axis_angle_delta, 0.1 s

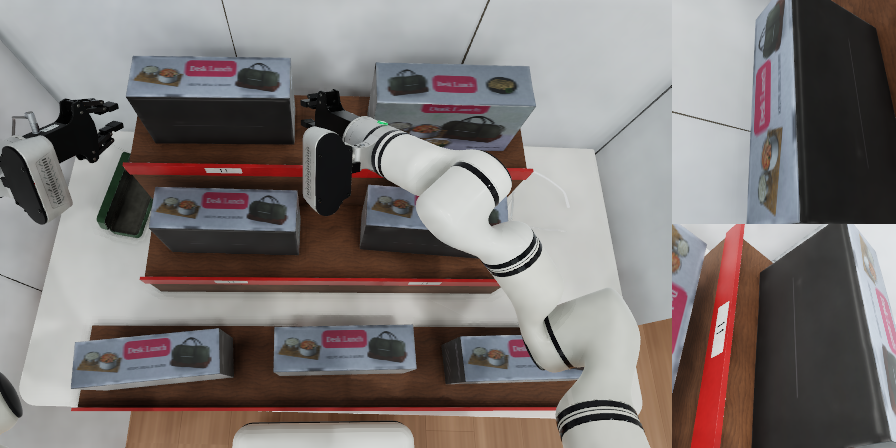R 562 32 353, 64 50 -58, 67 1 75, 24. L 552 329 350, 76 -41 -51, -56 0 -83, 24. Camera 161 13 955, 35 -3 -94, 0 -100 3

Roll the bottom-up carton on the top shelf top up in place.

right position: 2.1 0.2 -2.0; rotation: 0.86 0.30 0.42 0.4; gripper: 2.4
left position: 2.5 -0.2 -1.7; rotation: -0.94 0.28 -0.18 0.3; gripper: 2.3
